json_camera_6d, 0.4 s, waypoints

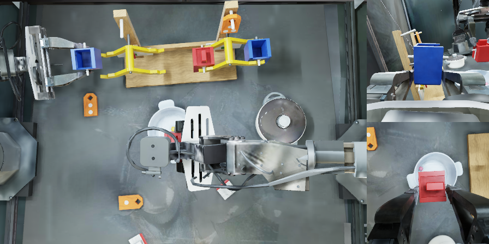R -9 43 688, -42 -3 91, -1 -100 -3, 40. L -205 -131 703, 100 -8 -3, 8 99 11, 40. Camera 857, -1 -12 -99
{"right": {"position": [-0.009, 0.043, 0.688], "rotation": [-0.909, 0.022, -0.416, -0.008, -0.999, -0.035], "gripper": 0.040}, "left": {"position": [-0.205, -0.131, 0.703], "rotation": [-0.022, 0.109, -0.994, 0.080, 0.991, 0.107], "gripper": 0.040}}

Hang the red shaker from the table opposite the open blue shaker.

{"right": {"position": [-0.023, -0.019, 0.656], "rotation": [-0.872, 0.047, -0.487, -0.025, -0.998, -0.053], "gripper": 0.000}, "left": {"position": [-0.205, -0.131, 0.703], "rotation": [-0.022, 0.109, -0.994, 0.081, 0.991, 0.107], "gripper": 0.000}}
